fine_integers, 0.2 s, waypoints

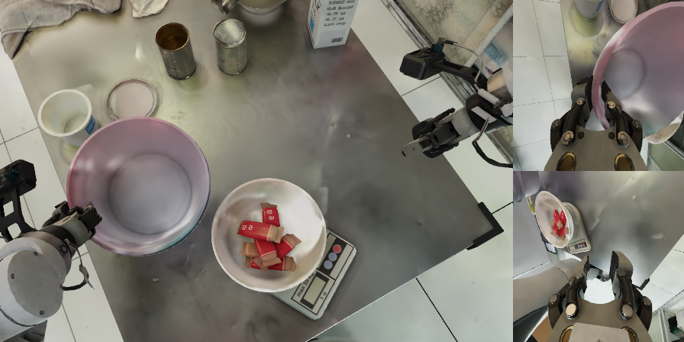R 356 -326 174, 18 49 -86, 16 -87 -46, 37. L 515 176 136, 54 -27 -80, -6 -96 28, 6. Camera 237 18 796, 30 -16 -94, -47 -88 0
35623,-32568,17425,-26240,-1545,-2883,3725,51490,17645,13602,27316,367,8196,614

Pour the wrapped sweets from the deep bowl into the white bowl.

35633,-32570,17426,-26255,-1528,-2883,3824,52080,21336,10286,27804,1798,6163,0
